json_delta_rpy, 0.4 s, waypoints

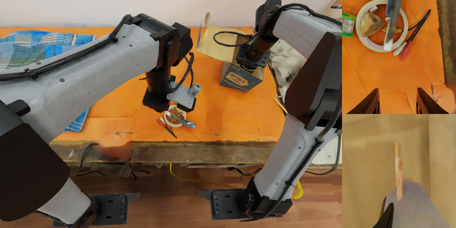R 478 -312 75, 23 -10 -97, -39 -92 0, 10. L 288 19 131, 1 0 -100, -96 28 -1, 37. Camera 57 3 567, 41 -3 -91, -4 -100 2

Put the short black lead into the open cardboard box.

{"right": {"position": {"x": 4.1, "y": 1.9, "z": -46.0}, "rotation": {"roll": 0.2, "pitch": -0.9, "yaw": 0.1}, "grip": 0.00}, "left": {"position": {"x": -11.6, "y": -44.6, "z": -5.0}, "rotation": {"roll": 0.3, "pitch": 0.9, "yaw": -6.8}, "grip": 0.38}}
